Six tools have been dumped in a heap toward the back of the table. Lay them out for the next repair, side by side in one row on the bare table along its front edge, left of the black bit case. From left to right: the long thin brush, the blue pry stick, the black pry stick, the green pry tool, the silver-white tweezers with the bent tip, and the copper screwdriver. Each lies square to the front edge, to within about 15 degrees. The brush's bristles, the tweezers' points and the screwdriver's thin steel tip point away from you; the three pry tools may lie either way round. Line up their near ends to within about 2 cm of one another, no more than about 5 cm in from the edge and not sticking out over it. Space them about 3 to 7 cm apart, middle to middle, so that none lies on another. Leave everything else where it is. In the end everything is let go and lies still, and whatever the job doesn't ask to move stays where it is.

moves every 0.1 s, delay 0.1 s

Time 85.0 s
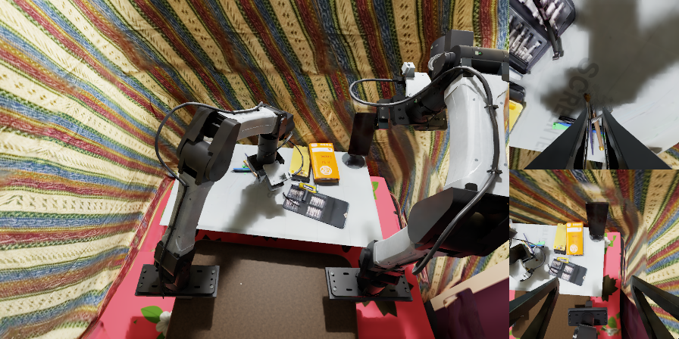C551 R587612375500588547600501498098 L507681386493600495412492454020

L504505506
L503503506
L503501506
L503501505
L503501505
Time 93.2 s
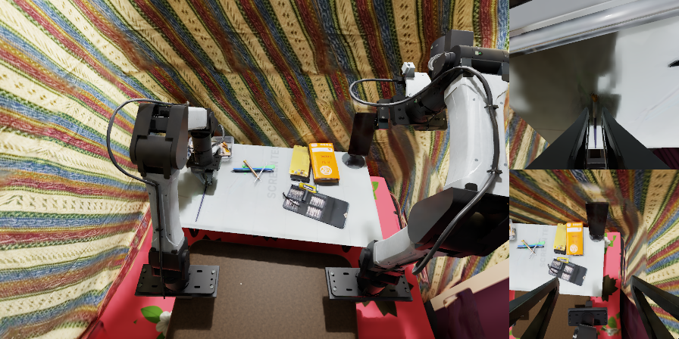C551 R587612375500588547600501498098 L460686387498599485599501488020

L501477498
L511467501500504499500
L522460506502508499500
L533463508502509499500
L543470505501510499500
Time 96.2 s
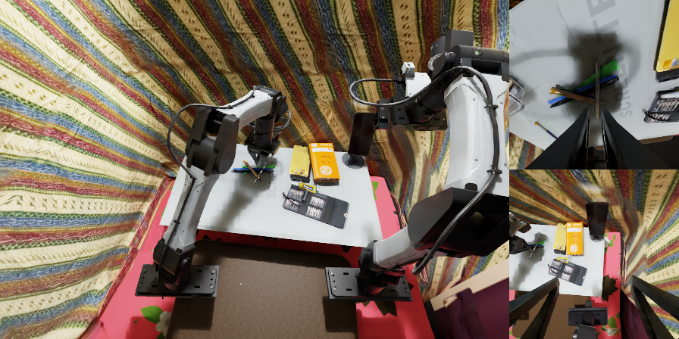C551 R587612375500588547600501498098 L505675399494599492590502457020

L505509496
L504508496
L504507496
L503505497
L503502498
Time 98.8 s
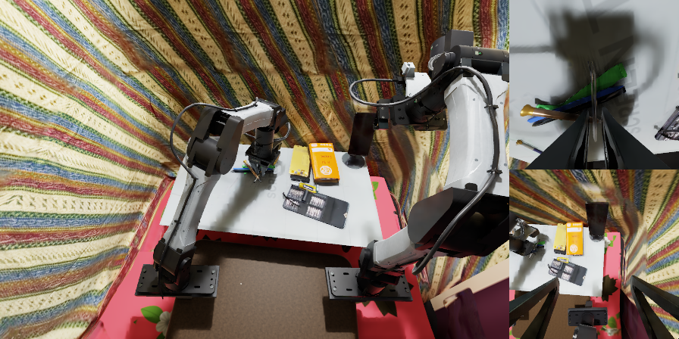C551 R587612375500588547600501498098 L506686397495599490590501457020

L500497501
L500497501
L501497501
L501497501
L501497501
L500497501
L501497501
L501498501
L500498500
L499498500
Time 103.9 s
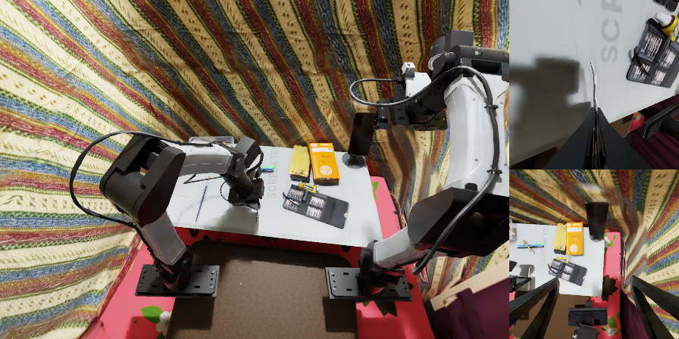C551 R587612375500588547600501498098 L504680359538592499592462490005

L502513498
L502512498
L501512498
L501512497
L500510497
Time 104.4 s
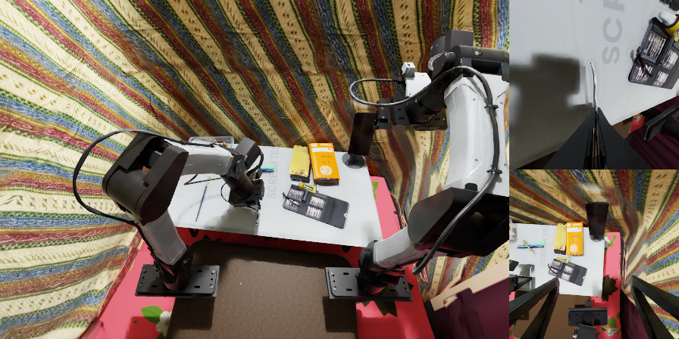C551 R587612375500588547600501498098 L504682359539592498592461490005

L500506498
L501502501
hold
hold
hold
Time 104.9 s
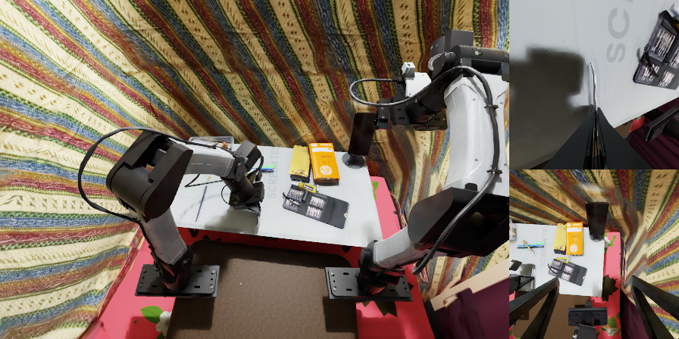C551 R587612375500588547600501498098 L504684359539592497592461491005

hold
L498501499501500508500
L497501499502501516500
L496502500503502523500
L494502503504502527500
L489503504504501529500
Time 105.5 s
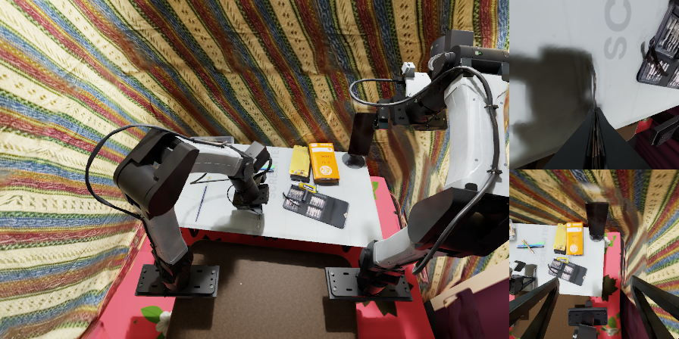C551 R587612375500588547600501498098 L506685358528596497595471488005

L484504503504500531500
L484503502504499524500
L484501502503499516500
L485499501502498511514
L486499502502499509511
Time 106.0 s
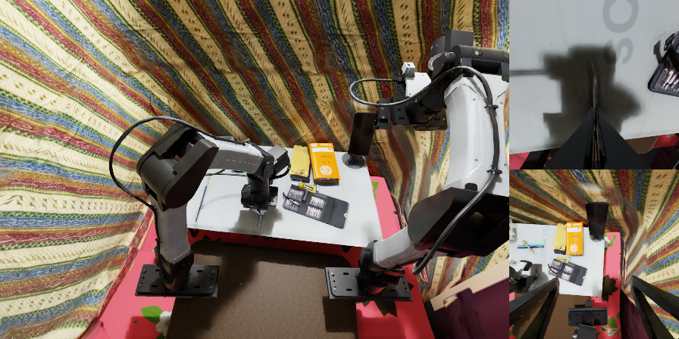C551 R587612375500588547600501498098 L506687359506600500599494485007

L489497502501499507506
L491496502501500506500
R490501502497497498460 L493484502501500505500
R480502504495494497460 L494473503502500504500
R468506507493492496460 L493463504504494505500
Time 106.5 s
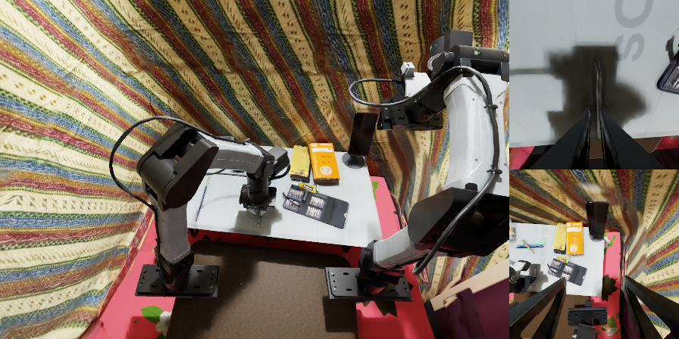C551 R586612375500589546600500500069 L504686358503600499599497486016

R463509508492493496460 L490457503506487505500
R471510506492497496466 L488461502506486505500
R473511506493499496485 L482459500506485505500
R473513506494499496500 L476457500506485505500
R467515506494498496500 L472451501507483505500
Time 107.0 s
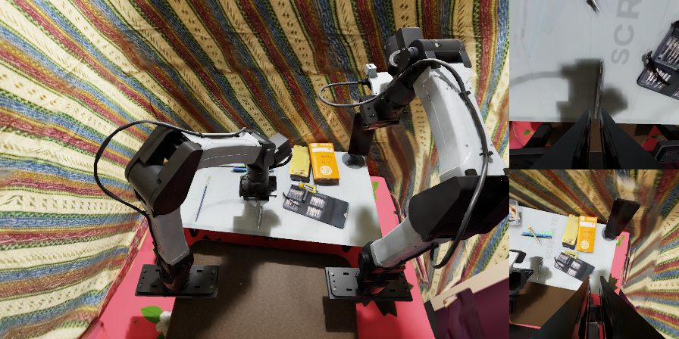C551 R571615379498592538599497513015 L503674359501600503600499499016

R477511505495499497500 L477459502506487505500
R478513506496500497500 L472462502506487505500
R475514508496499497500 L465464501505486506500
R467517509496497496500 L459460501506484506500
R475514509496498497500 L468464502506487505500
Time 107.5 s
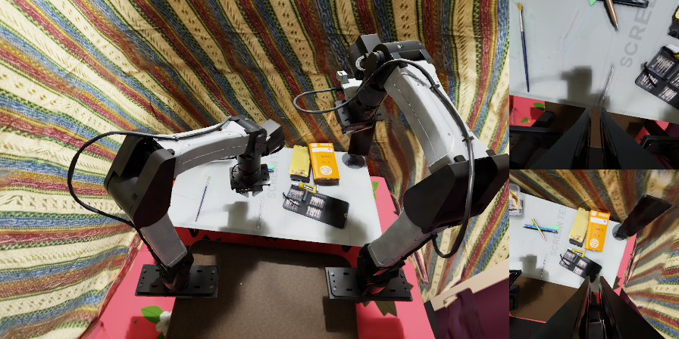C551 R558621380499595531598495520015 L496661360499600508599500515016

R476514510497499497500 L467465501507487504500
R475513511498498498500 L463467500506487504500
R467516512498496497500 L456463501507484504500
R475514510498498498500 L464468501506488504500
R475515511498498498500 L464469500506488504500
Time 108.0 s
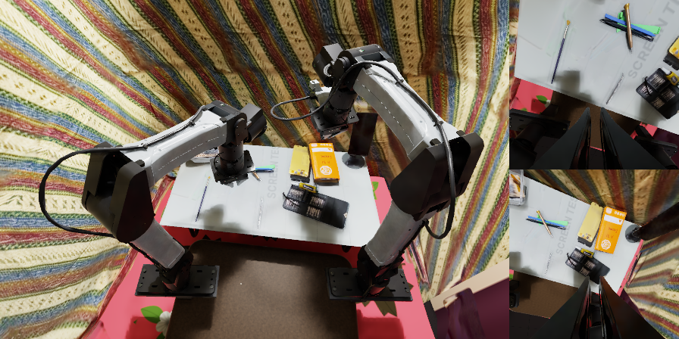C551 R547628383500597524596494527015 L485650361498599513594498533016

R473516510498498498500 L461471499506488505500
R466520511497496498500 L454467500506485504500
R474517509497497498500 L463471499506489504500
R475518509497497498500 L462472498506489504500
R474518509497496498500 L460474497506489504500
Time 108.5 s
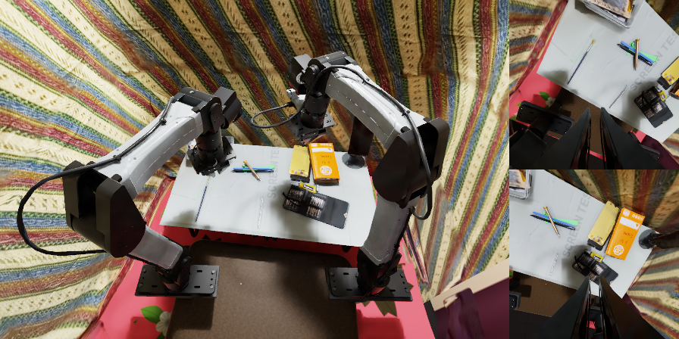C551 R536636386501598519594493533015 L474641362496598518588495548016

R466521510496495498500 L454471498507487504500
R474519507497496499500 L463474498506490504500
R475521507496496499500 L463475497506492504500
R474522505496496499500 L460477496505491503500
R467527507495494499500 L453475497507488503500
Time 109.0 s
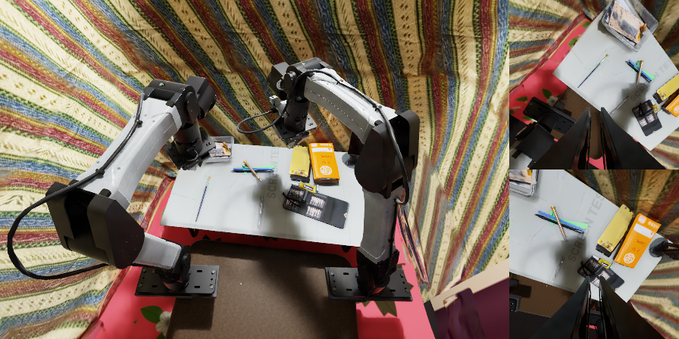C551 R526643389502599515592493539015 L461634363493597522578492562016

R473523504495495499500 L466477496506493503500
R474524504495495499500 L468479495506494502500
R474523504495495500500 L465480496505493501500
R469528505494494499500 L456479497506490500500
R475524502494495499500 L469481496506494501500
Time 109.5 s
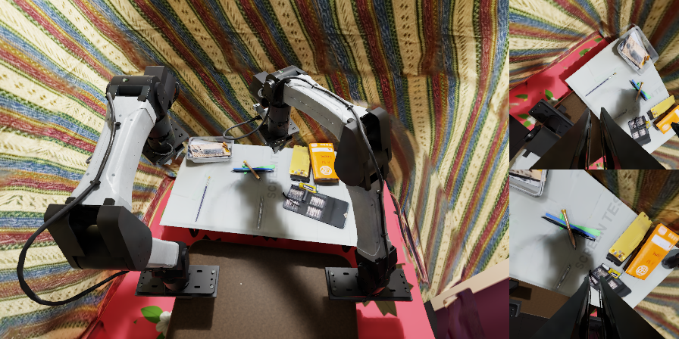C551 R516652392502599511589493544015 L445629363489596526565487575016

R476528500493494499500 L476484496506495501500
R477530499493493499500 L477486497507494500500
R475533501493492499500 L472485499508491500500
R481529498493493498500 L478485500508494501500
R486527496493493498500 L485486502507499502500
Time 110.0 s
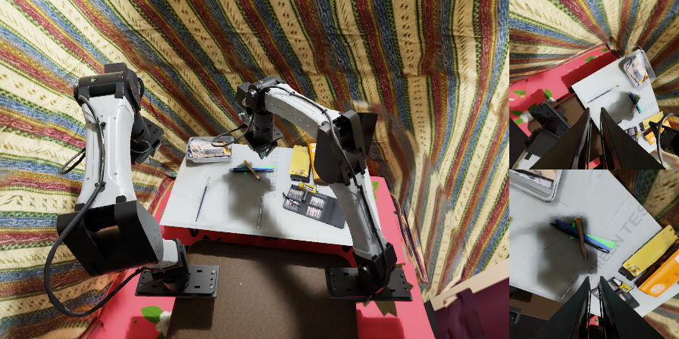C551 R506662395502600505586496551015 L433626362488595528552482583016

R490523495493493499500 L487487502505502502500
R491522496494493499500 L486488502505502503500
R492523496493493499500 L487489502504503503500
R494522495495494499500 L492492502503503503500
R495519494496496499500 L495492502502503503500
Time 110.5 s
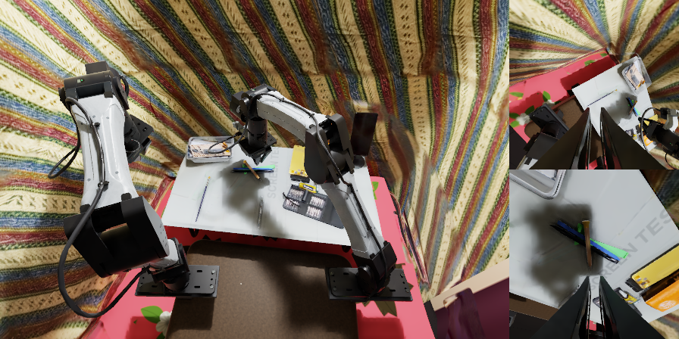C551 R503670396502600500583498556015 L429625362488594531551479584016

R497516493497497499500 L497491502502502504500
R498518492496498499500 L496491502503502504500
R499518492496498499500 L496492501503501504500
R499517493496498499500 L496492501502501503500
R499515493497498499500 L497492501502501503500
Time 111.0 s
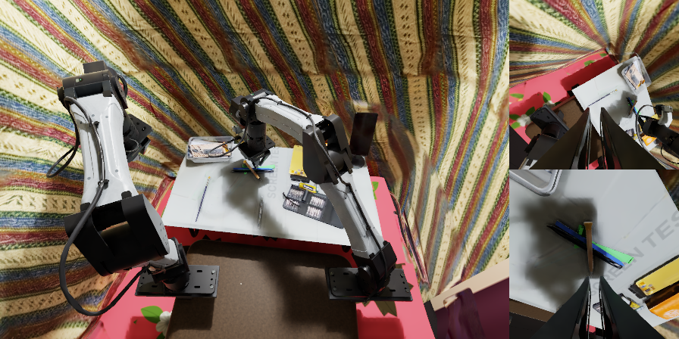C551 R503674396502600500582499557015 L428624363489594532552479583016

R499513493497498498500 L497494500502501503500
R500511492496498498500 L498498498
R500509492497498498500 L498500498
R500509492496498498500 L498500498
R500509492496498498500
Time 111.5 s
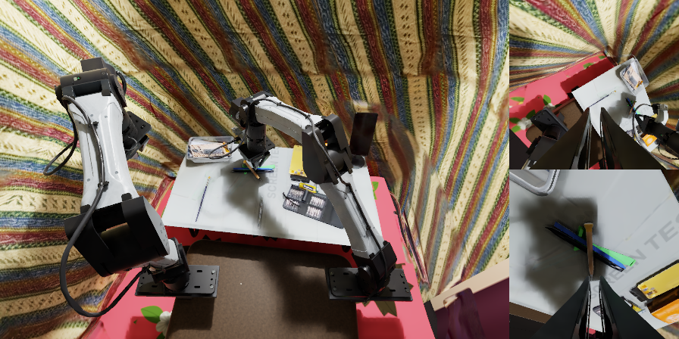C551 R502675396501600500582499557015 L428622363487593534554478581016

R500508493497498498500
R501507494497499499500
R501505496
R502503497 L500502499
R502502499 L501502499
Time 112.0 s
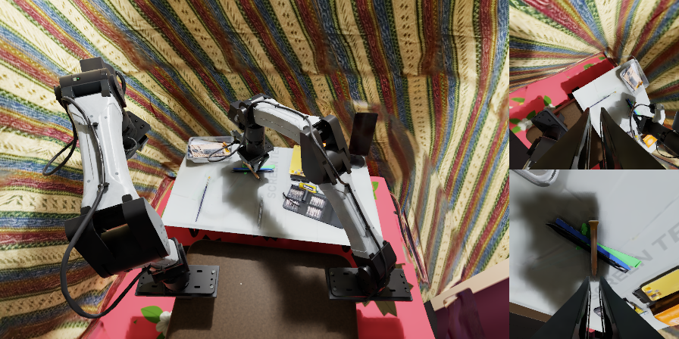C551 R502677395502600498581500559015 L427622363486593534554478582016

R502501499
hold
hold
hold
hold
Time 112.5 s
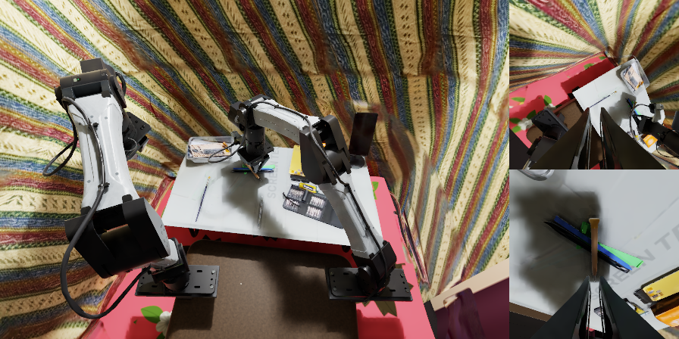C551 R502678394502600497581500559015 L428623363486593534554478582016

hold
R501506500
R501512500500501499500
R500515500
R497511503501501500500
R497511504
R496511504
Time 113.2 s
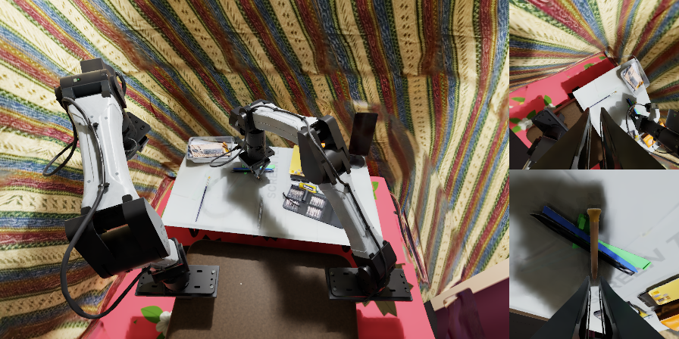C551 R503682393504600495581500559015 L428623363486593534554478582016

R497511504
R497511504
R497512504
R497510504
R497507503
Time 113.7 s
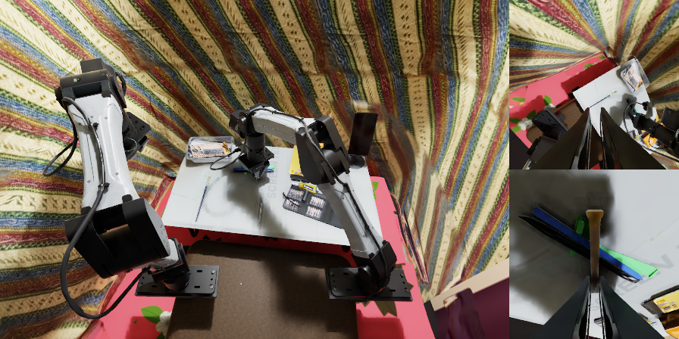C551 R503685393504600495581500559015 L428623363486593534554478582016

R497504503
R497503503
R498503503
R498502503
R498502502
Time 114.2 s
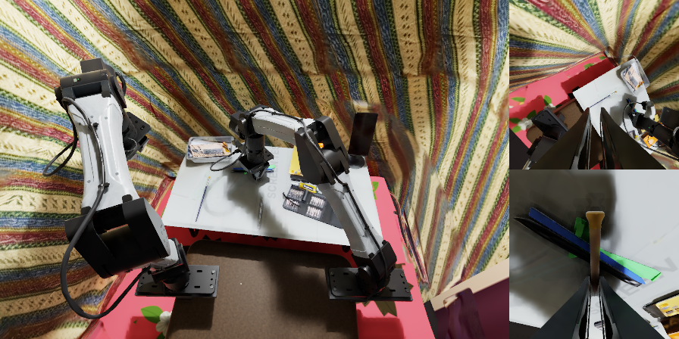C551 R503686393504600495581500559015 L428623363486593534554478582016

R498502502
R499502502
R499502501501501500495
R499501501500500500495
R499501501500500500494
R499500500500500500495
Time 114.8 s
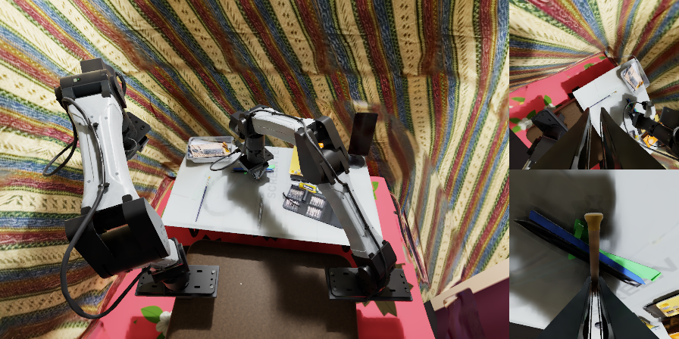C551 R502686394504600495582500558009 L428623363486593534553478582016

R500495500500500500495
R500489500500500500495
R500477500500500500495
R499466501500500501505
R499457500
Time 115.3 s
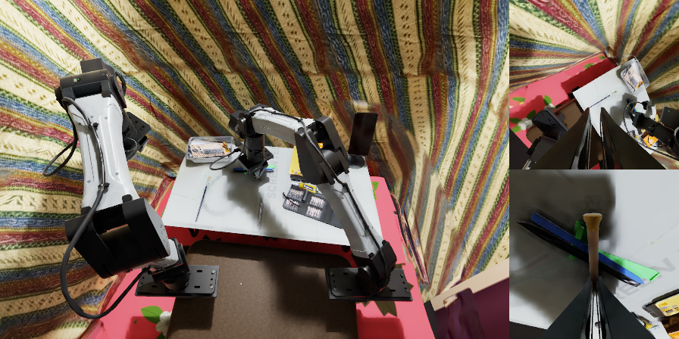C551 R502685394503600496582500558008 L428623363486593534553478582016

R501454498
R505466495498476499500
R507479492497453499500
R508490491496433499500
R506493492496423500500
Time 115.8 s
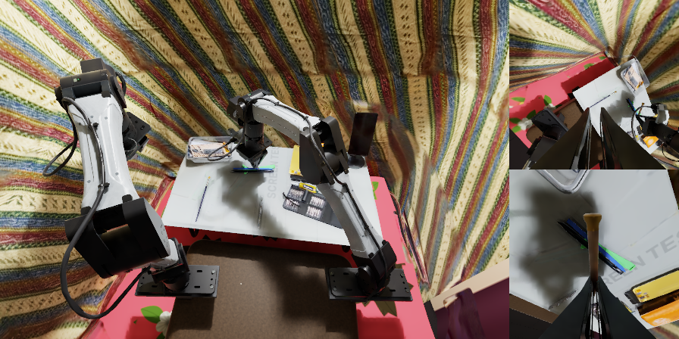C551 R501674396502600498567500575008 L428623363486593534553478582016

R504493494497418501500
R504493495497415501500
R504493495497414502500
R504493495497413502500
R504493495497413502500
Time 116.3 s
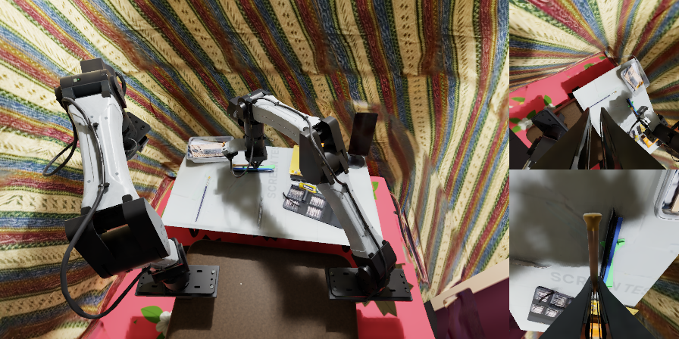C551 R502674395503600498477503597008 L428623363486593534553478582016

R504493495497413502500
R510493482499432498500
R515493469501451495500
R519488459504467494500
R514474464509476499500
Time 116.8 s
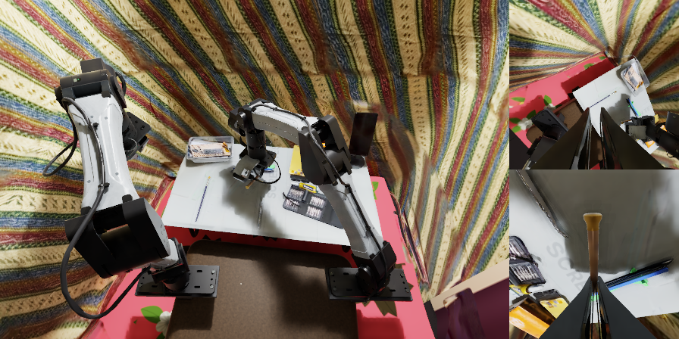C551 R506680388511599493414513549008 L428623363486593534553478582016

R512470470512482501500
R514476472511486500500
R515485470510487499500
R515490470508488498500
R511488480507491499500
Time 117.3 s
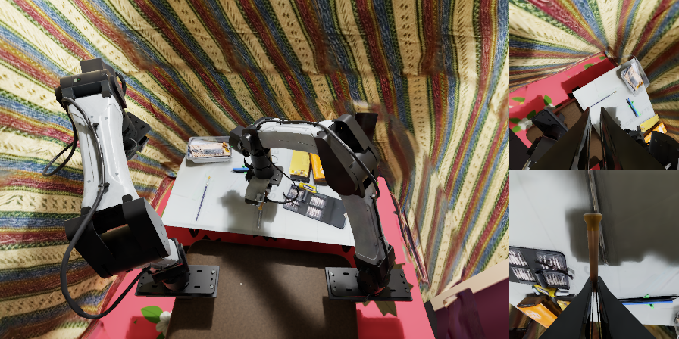C551 R513678371516599502406515530008 L428623363486593534553478582016

R507489488507492499500
R506493492507492499500
R508496489506491498500
R508494489506491498500
R504492496505494500500
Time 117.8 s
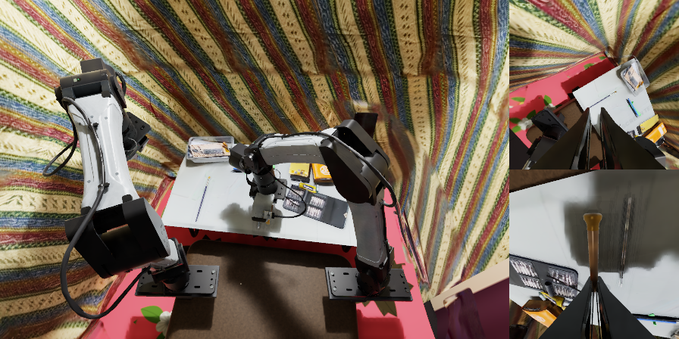C551 R516682364521597508404519522008 L428623363486593534553478582016

R502491501505496501500
R501492503504497502500
R502494501503498501500
R503495500502498501500
R502496500
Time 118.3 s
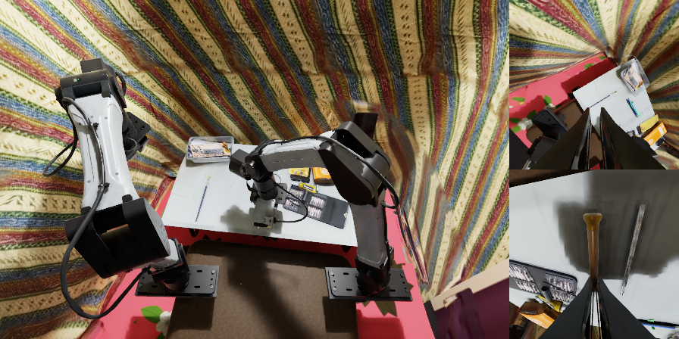C551 R516685363520597512404518520008 L428623363486593534553478582016

R503496499
R503494499
R503493499
R503492499
R503492499
R503493499
R503493499
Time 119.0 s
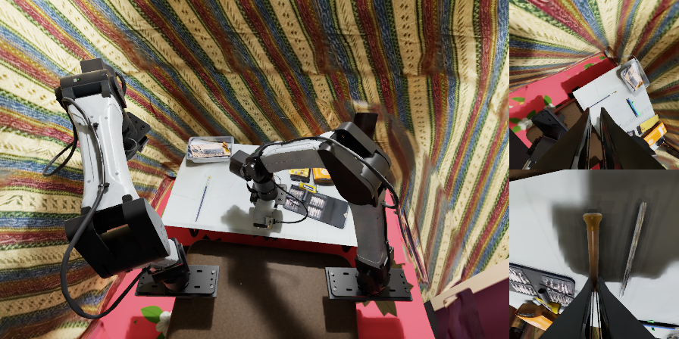C551 R516686363520597513403517519008 L428623363486593534553478582016

R503493499
R502493499
R501493499
R502495499
R502498499
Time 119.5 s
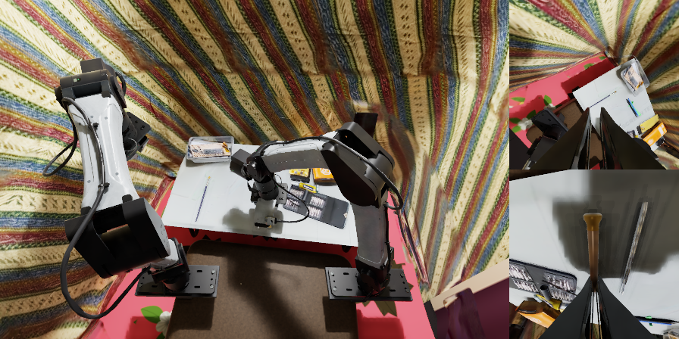C551 R516684363519597514403516518008 L428623363486593534553478582016

R502500499
R501500499
hold
hold
hold
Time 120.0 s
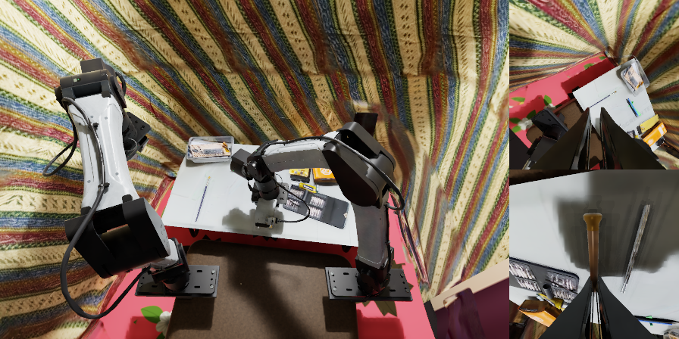C551 R517684363520597513403517518008 L428623363486593534553478582016

hold
R499504501 L507501505497507502506
R499507501 L514502510493514504506
R499506500500500500514 L524507518491520505500
R499506501500500500513 L529510524490523506500
R499506501500500500509 L520508518493517505500
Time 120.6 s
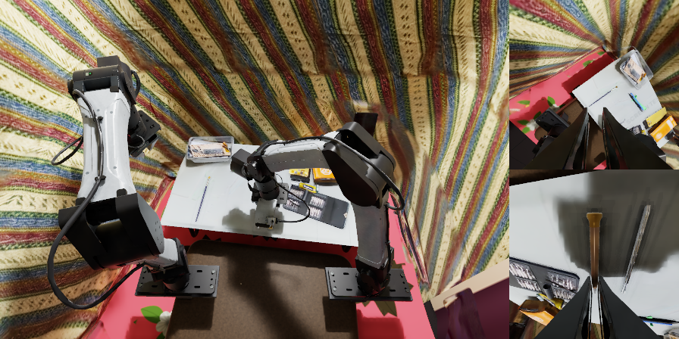C551 R517684363520597513403517518016 L433624366488595530565485575021

R499505501 L519509518494515504500
R499504501 L521511520495515504500
R499503501 L523512522495515505500
R499494501 L526516525496517504500
R499486500 L525518526496517504500
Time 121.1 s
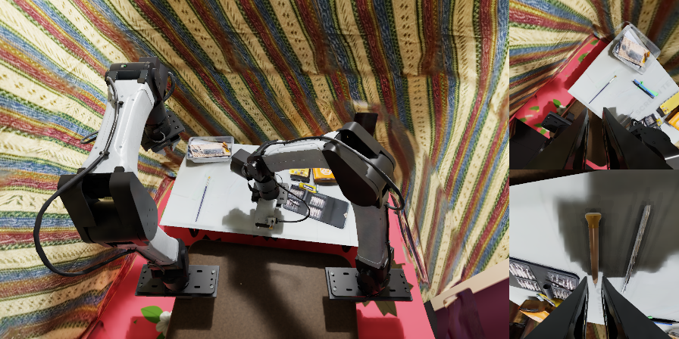C551 R517684363520597513403517518020 L444630372490597522580495560021

R499481501 L523517525497516504500
R498473502502505503500 L524521525496517503500
R499468502504511504500 L525523526495518503500
R501469502504514505500 L523523524496517503500
R507465502504517505500 L525525524495518502500
